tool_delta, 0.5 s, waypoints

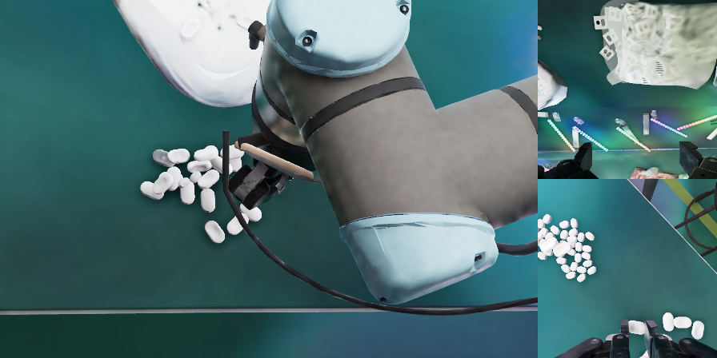R 80 754 219, 0 100 -1, -69 0 -73, 20. L -320 372 276, 0 88 47, -100 0 -1, 87. Camera 790, 8 96 27, 100 -9 0

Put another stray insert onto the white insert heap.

R488515501500500494480 L500500500500500500501
